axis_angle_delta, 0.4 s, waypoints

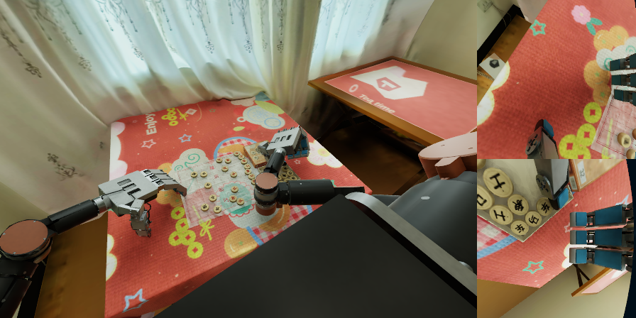R 497 -505 26, -36 -30 -88, -10 95 -28, 15, tips -98 -70 133, -88 -95 124, -63 -111 121, -37 -125 116. L 526 47 32, -3 24 -97, 78 -59 -17, 145, tips -104 36 147, -159 208 125, -127 221 126, -95 234 127. Base. Head -32 46. Camera 120 -32 613, 60 -36 -72, -52 -85 0

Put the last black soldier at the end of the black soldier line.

right position: -0.5 3.3 -0.1; rotation: 0.03 1.00 -0.08 0.1; gripper: 1.7; thumb: 0.0 -0.1 -0.1; index: 0.0 0.0 0.0; middle: 0.0 0.0 0.0
left position: 0.0 0.0 0.0; rotation: 0.93 0.25 -0.28 0.1; gripper: 14.4; thumb: -0.1 0.0 0.0; index: 0.0 0.0 0.0; middle: 0.0 0.0 0.0; ring: 0.0 0.0 0.0
base: 0.0 0.0 0.0
